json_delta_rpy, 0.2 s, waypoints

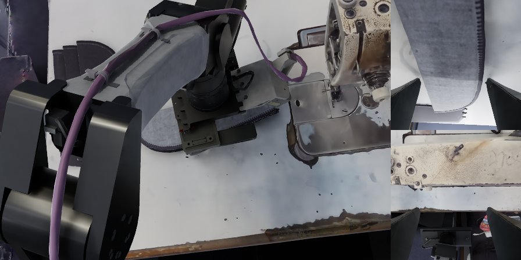R 280 -234 310, 49 0 -87, -1 -100 -1, 87. L 301 92 18, 1 1 -100, -99 -11 -1, 86. Camera 9 2 727, 36 11 -92, -9 -98 -15

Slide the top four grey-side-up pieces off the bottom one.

{"right": {"position": {"x": 0.1, "y": 0.1, "z": 0.3}, "rotation": {"roll": 0.0, "pitch": -0.1, "yaw": 0.0}}, "left": {"position": {"x": 0.1, "y": 0.0, "z": 0.0}, "rotation": {"roll": 0.0, "pitch": 0.0, "yaw": -0.1}, "grip": 0.72}}
